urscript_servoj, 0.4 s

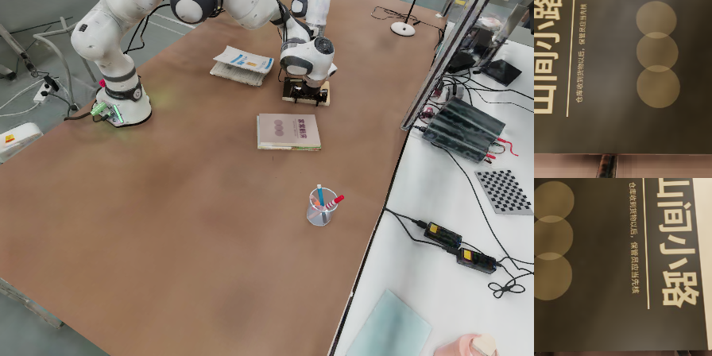R joints 18 48 16 -91 11 139 -91, 567 -103 5, -12 30 -95, 93 38 0, 88. L joints -32 39 -12 -113 -14 169 42, 501 50 19, 13 -35 -93, -93 -38 1, 0. Camera 851 -1164 881, -22 56 -80, 89 46 8
servoj([0.3183, 0.8384, 0.2836, -1.5927, 0.1847, 2.4344, -1.5837]) # right
rq_move(0) # right
servoj([-0.5567, 0.6751, -0.2032, -1.9659, -0.2450, 2.9438, 0.7250]) # left
rq_move(255) # left

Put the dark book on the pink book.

servoj([0.3196, 0.7713, 0.3044, -1.6058, 0.2022, 2.3893, -1.5633]) # right
servoj([-0.5596, 0.6007, -0.2109, -1.9703, -0.2481, 2.9132, 0.7084]) # left
